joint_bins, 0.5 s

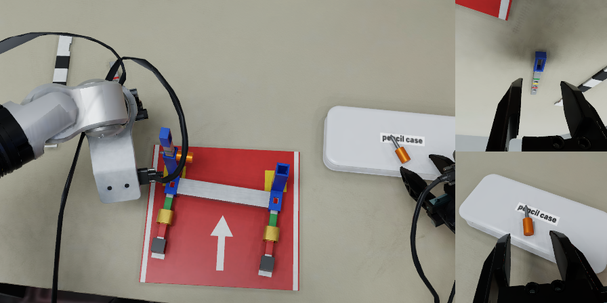R joints -29 -60 17 22 42 18 39, 364 -219 62, 68 51 -52, 60 -80 -1, 38. L joints -74 54 -73 13 36 -20 -65, 352 183 50, 34 17 -93, -44 90 1, 39. Camera 99 -29 689, 34 8 -94, 23 -97 0

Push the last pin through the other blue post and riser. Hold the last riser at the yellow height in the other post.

113 147 138 157 115 114 130 116 134 115 122 150 138 129 144 120
